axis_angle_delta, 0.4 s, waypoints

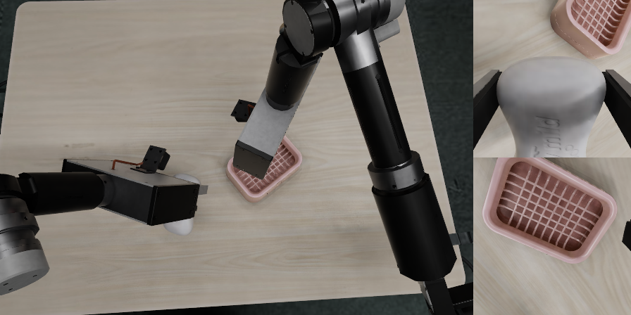R 541 -184 112, 0 1 -100, 88 -48 -1, 82. L 486 -61 92, 21 -52 -83, -37 -83 43, 51. Camera 343 -105 679, 30 -6 -95, -5 -100 5

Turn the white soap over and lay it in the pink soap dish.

right position: 1.3 2.2 1.3; rotation: -0.14 -0.02 0.99 2.0
left position: 1.7 -1.3 1.7; rotation: -0.75 -0.47 -0.47 17.7; gripper: 4.7
